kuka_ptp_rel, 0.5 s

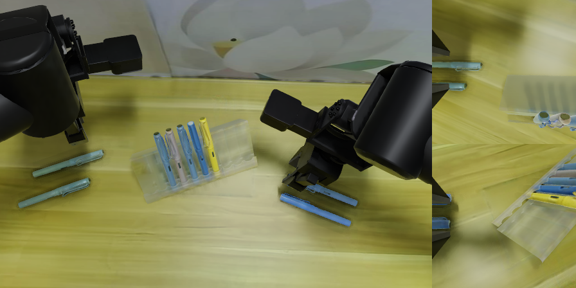R joints -40 -38 60 -116 -35 85 29, 318 -94 52, -12 29 -95, 90 -37 -22, 33. L joints -67 54 -85 -110 -4 76 -84, 374 276 121, -26 2 -97, -91 -33 24, 33. Camera 157 44 839, 26 0 -97, 1 -100 0

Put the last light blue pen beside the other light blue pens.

R: PTP_REL {A1 11.25, A2 9.36, A3 -17.14, A4 -0.54, A5 -60.56, A6 -1.17, A7 -76.34}
R: GRIP(33.4)
L: GRIP(33.1)
